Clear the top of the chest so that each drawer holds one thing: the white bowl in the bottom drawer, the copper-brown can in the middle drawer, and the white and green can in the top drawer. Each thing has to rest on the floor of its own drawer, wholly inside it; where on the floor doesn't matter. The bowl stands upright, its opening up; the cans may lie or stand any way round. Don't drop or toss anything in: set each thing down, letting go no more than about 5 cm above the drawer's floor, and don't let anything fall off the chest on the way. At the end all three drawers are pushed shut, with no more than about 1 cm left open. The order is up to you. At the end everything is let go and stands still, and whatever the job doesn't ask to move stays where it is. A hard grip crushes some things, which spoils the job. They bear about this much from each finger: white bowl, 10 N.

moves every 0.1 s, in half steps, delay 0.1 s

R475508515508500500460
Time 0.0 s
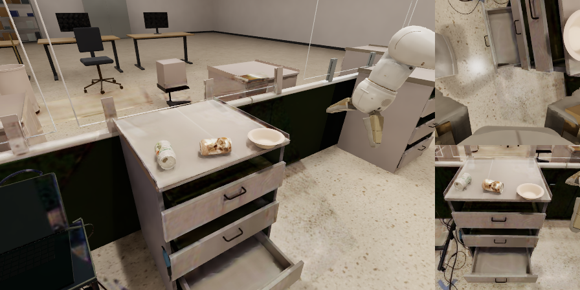C530 R600586408469595507536519409163e666546325

R451518531518500497460
R445520526516500498460
R447518526516500498460
R445518532520500496460
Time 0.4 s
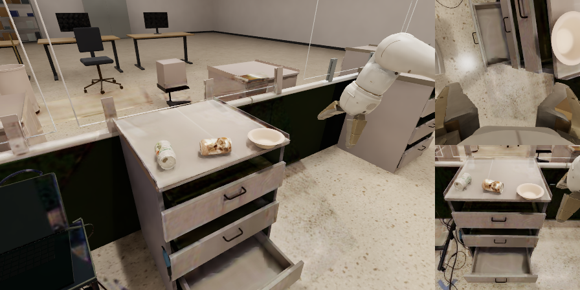C530 R592589415471594518535528411110e664546327

R436522531520498496460
R456516519512498499460
R456518519512498499461
R447520532518500497477
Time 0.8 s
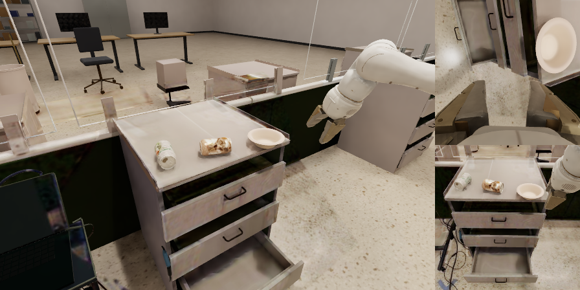C530 R582592421472591530535539415048e661546330

R434524531518498497492
R456518519512498497500
R458518520512498497500
R448520529518500497500
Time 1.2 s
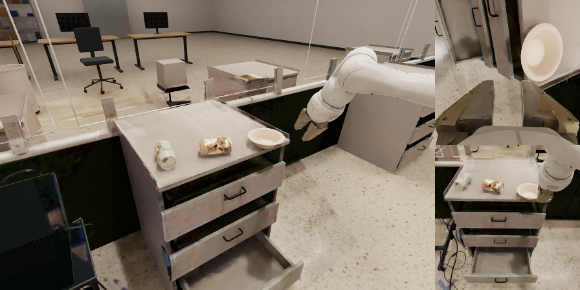C530 R573595427474588541536548420033e657547335

R441524527516500498500
R454520520512498497500
R470522517506498498500
R479526514
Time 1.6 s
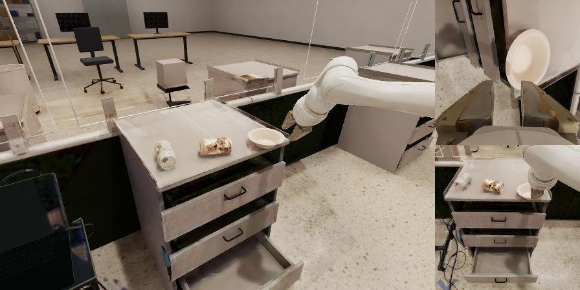C530 R564598433476583550536555425033e653548340

R485526513502500499500
R489520512
R490516509
R491514507
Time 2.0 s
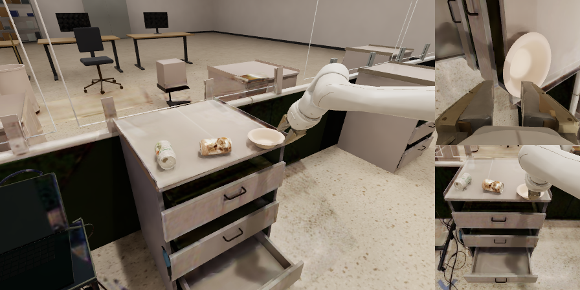C530 R561602436476583551536556426033e651548342

R493512506
R494510508502500499500
R494510508
R495512505
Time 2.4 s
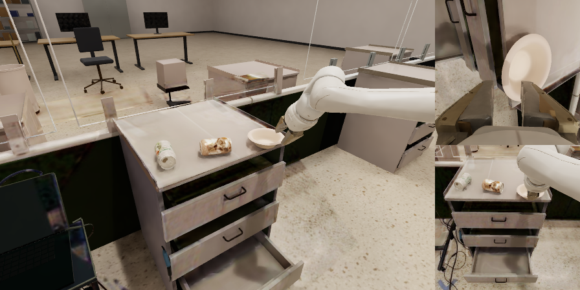C530 R559604437476582552536557426033e650549344

R497510505
R499506504
R499504502
hold
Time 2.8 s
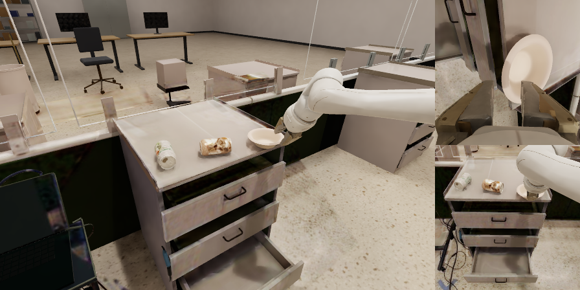C530 R559605438476582552536557426033e649549345

hold
R495514510
R492526517
R490532517
R490532517
R490532517
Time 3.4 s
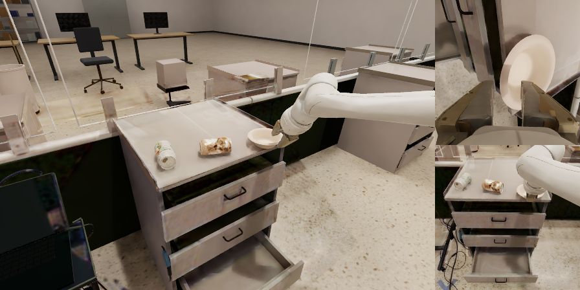C530 R557609441476582552536557426033e647550347

R490532517
R490532517
R490532517
R495520512500500500495
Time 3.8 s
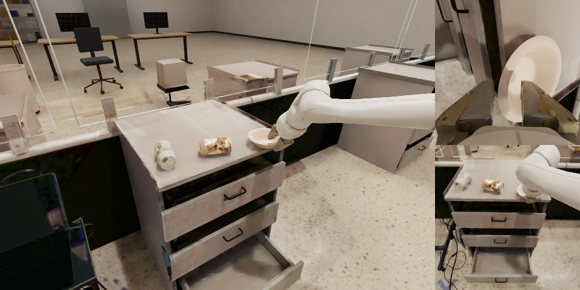C530 R555615444476582552536557426033e645551351

R499508504500500500495
R500502500502500499494
R500502500502500499494
R499500498500498500494
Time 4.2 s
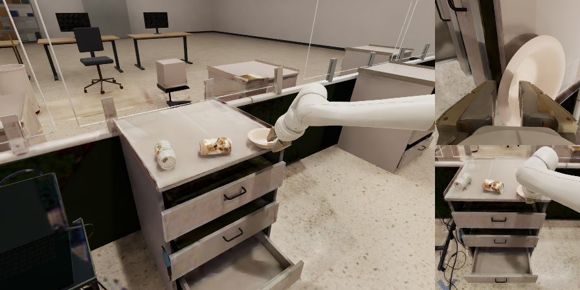C530 R555617445476582552536557427026e644552352

R500498500500498500494
R500498500500500500494
R500498500500500500494
R500498500500500500494
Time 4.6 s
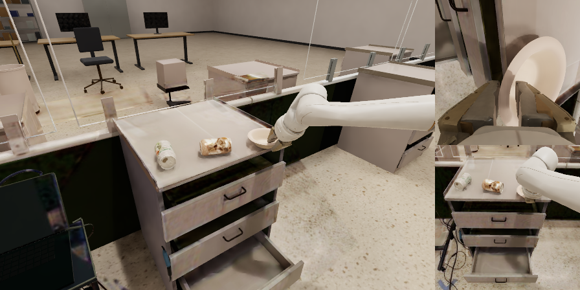C530 R555617445476582552537557427017e644552352

R500498500500500500494
R500500500500500500495
R500500500500500500495
hold
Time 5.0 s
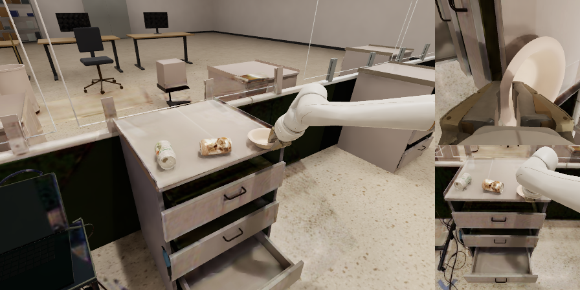C530 R555617445476582552537557427008e644552352

hold
hold
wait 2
R501478498
R503456495
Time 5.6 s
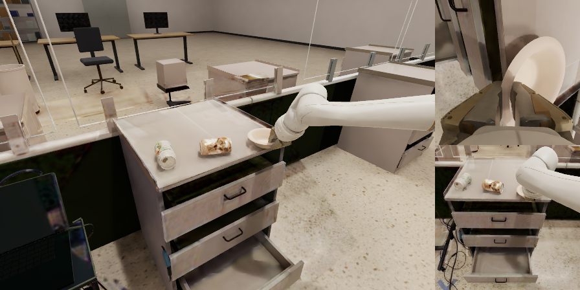C530 R555617445476582552537557427004e644552351

R512436482
R518430470
R513454480
R502484493
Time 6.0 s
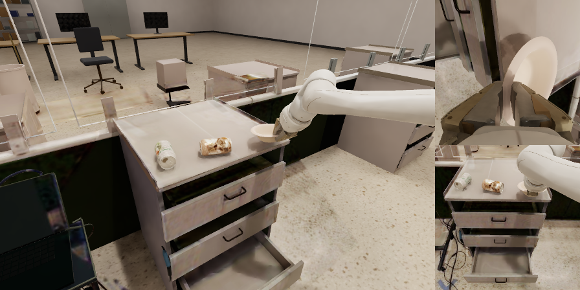C530 R557606442476582552537557427003e647550348

hold
hold
R508500471
R521498444
R523492443
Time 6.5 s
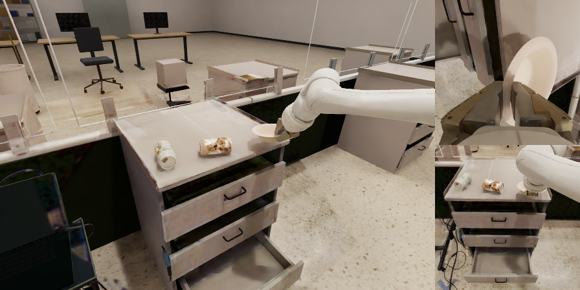C530 R559605437476582552537557426003e649549345

R525494443502498501500
R525500435
R528498432
R518498455
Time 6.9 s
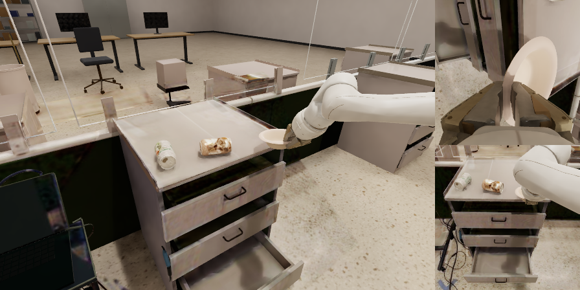C530 R563605425475582552537557427003e656546335

R516514460502498501500
R517534449
R521540442504498499500
R513524465
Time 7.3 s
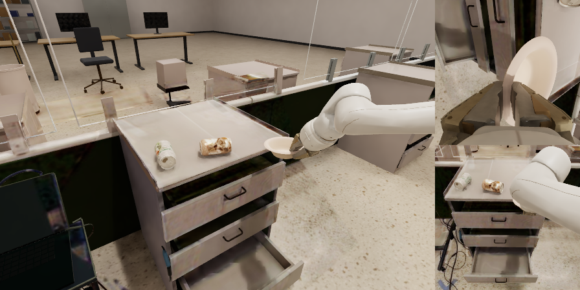C530 R567610415474581552537558428003e660545326

R507536481
R502558485
R501572481500498500500
R501548489
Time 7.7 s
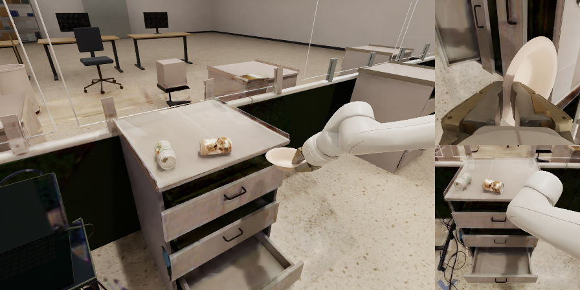C530 R567619410473580553538560429003e662545323

R500550494
R497564497502500501500
R496578493
R498554494
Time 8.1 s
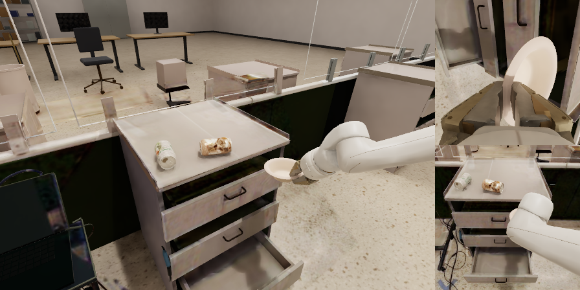C530 R567630409473579554537561430003e660545325

R496554495
R493566496500496500500
R493580491
R496554495
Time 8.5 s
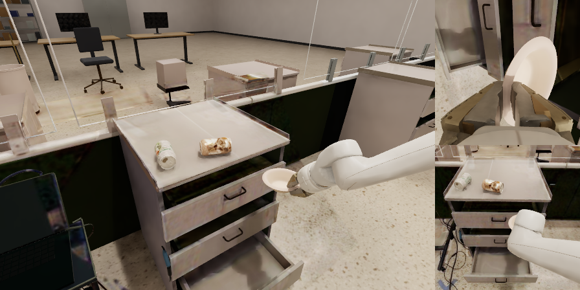C530 R566642408472579554537561430003e658546329

R496554493
R494566493502498501500
R493580490
R495556491
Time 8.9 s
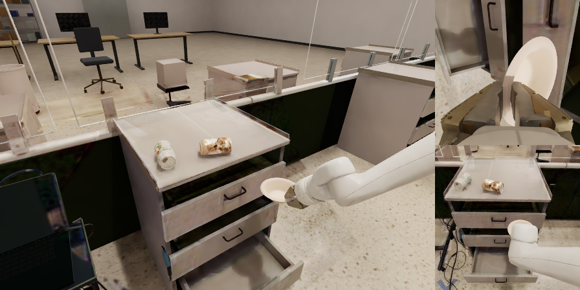C530 R565654407471578555537562431003e654547335

R496556493
R494566493
R493580490499496498500
R496556493
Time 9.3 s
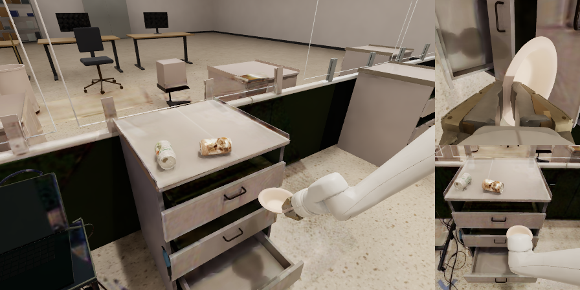C530 R564666406470578555538563432003e649550343

R498558492
R496566495
R495580489499498498500
R497556490
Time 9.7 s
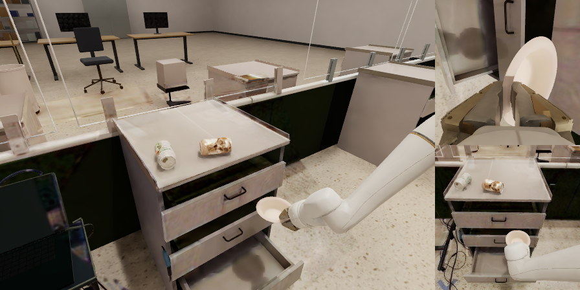C530 R563677406470577556538563432003e643554353

R497558490
R496566495500498500500
R497582488
R499558490
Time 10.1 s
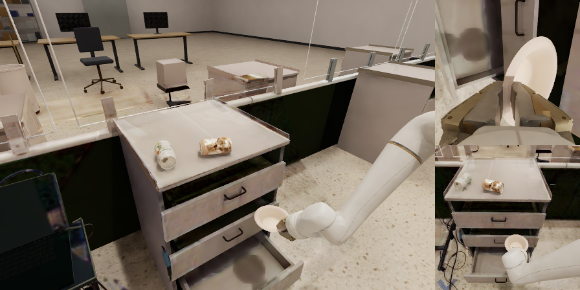C530 R562689405470577556538564433003e637561363

R497558490499498498500
R494566493
R496582487498496501500
R497558490
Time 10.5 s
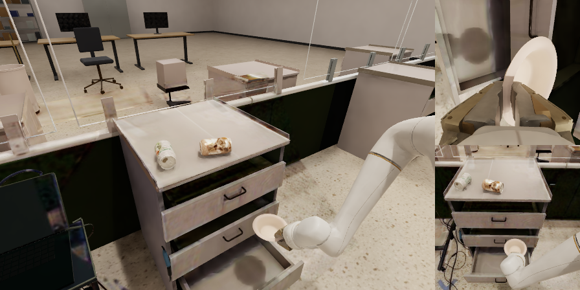C530 R561701404469576556539564434003e630569373

R502558491
R498566494
R497580490
R498558494499500498500
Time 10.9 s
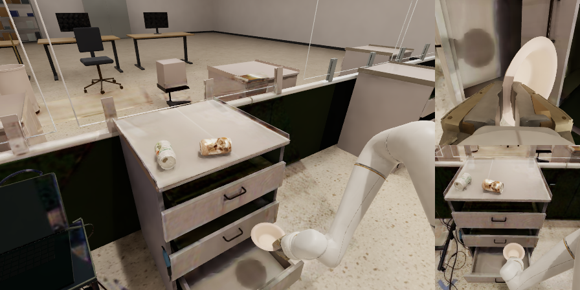C530 R560713403468576556539565435003e624580382

R500558494
R497566497502498499500
R498580492
R500556494
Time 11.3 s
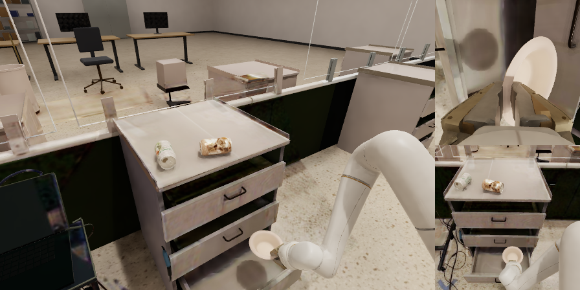C530 R559726402467576556540565436003e618592390

R499556496
R492566502501500502500
R496580499
R499556498
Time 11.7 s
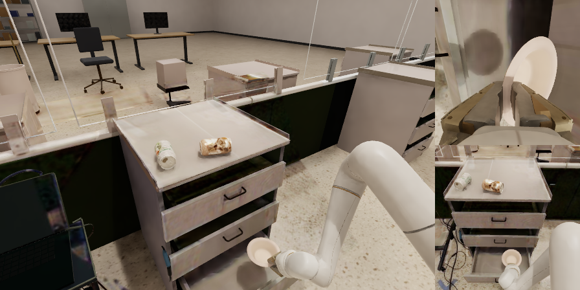C530 R558737402466575556540566436003e613604395

R493552510499500498500
R484558523
R484570523
R489550513
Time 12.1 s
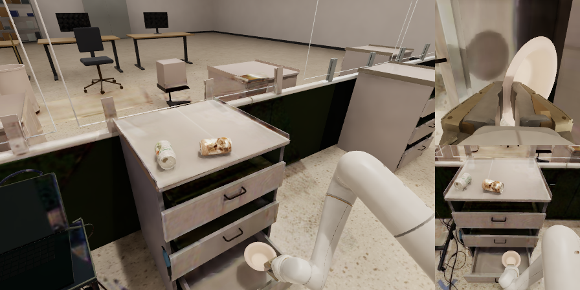C530 R555749405467575557540566436003e609615399

R486544523
R477548538
R475554543
R485538527
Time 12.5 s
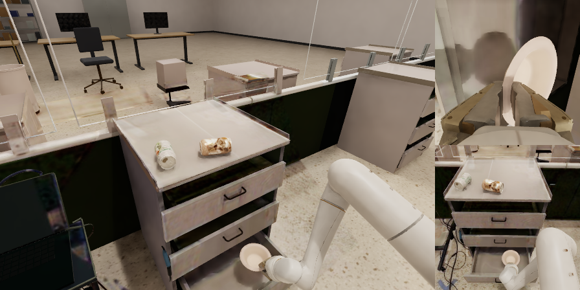C530 R551758411467576556540565436003e605623401

R484536530
R476544540
R473552545
R484538530
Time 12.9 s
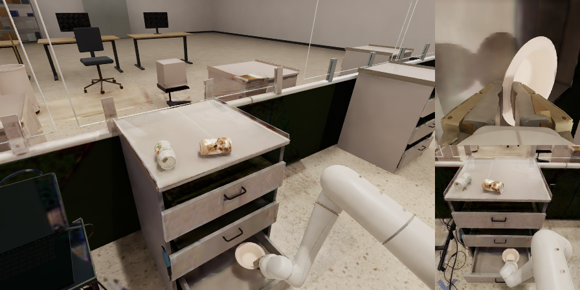C530 R546766419467576556540565436003e602630401

R484536530
R477544538
R477546538
R485536527
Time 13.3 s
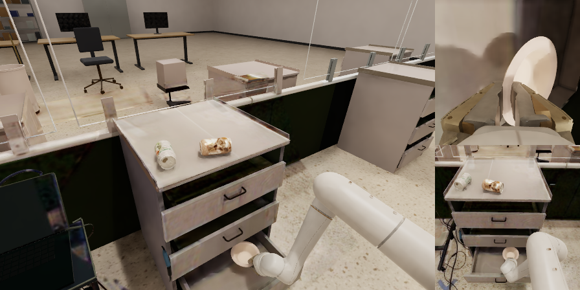C530 R542774426467576556540565436003e598636402

R489530520
R490530517
R493528512
R496520507
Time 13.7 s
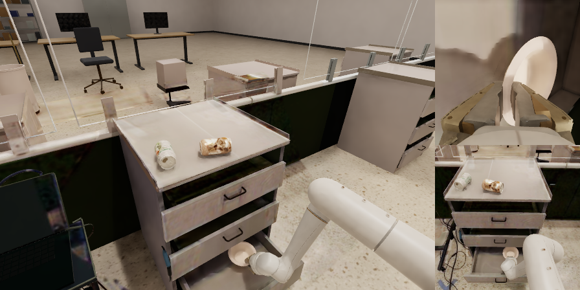C530 R539779430467576556540565436003e596641402

R497516505
R497516505
R499516504
R499514504
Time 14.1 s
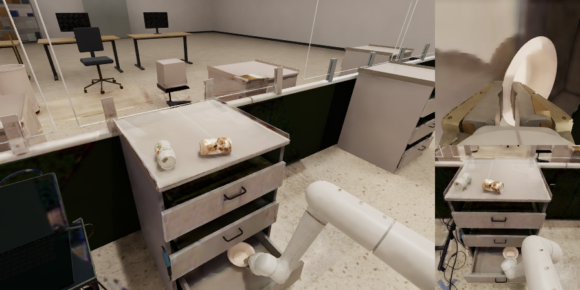C530 R538782432467576556540565436003e595644402

R499512502
R499512502
R499514502
R499510502
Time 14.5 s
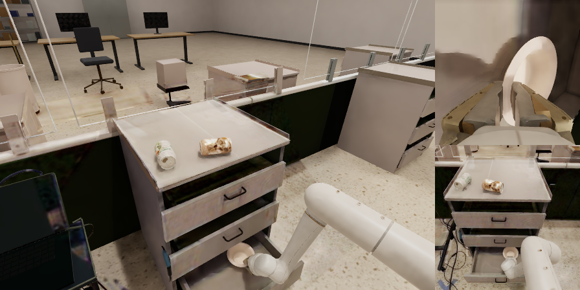C530 R538784432467576556540565436003e594646402

R500506500
hold
hold
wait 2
R500500500500498500528
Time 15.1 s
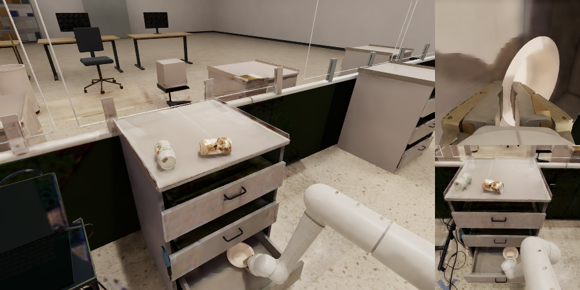C530 R538785433467576556540565436003e594647401

R500500500500498500528
R502500501502500499516
hold
hold
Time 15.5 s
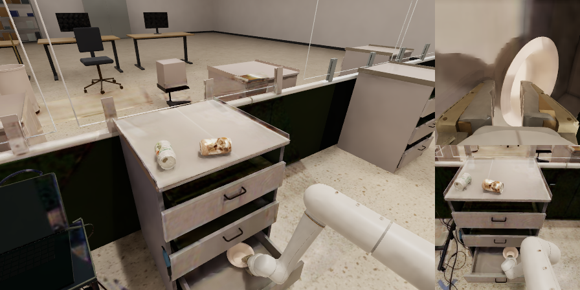C530 R538785433467576556541565436031e594647401

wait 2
R510478485
R520458467
R521436459
R525428455
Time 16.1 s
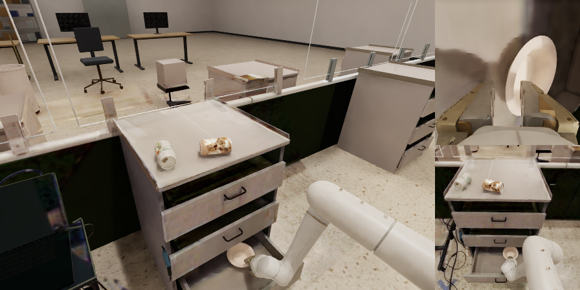C530 R541781428467576557541565437031e597643402

R531420449
R534414444
R531416448
R528422452
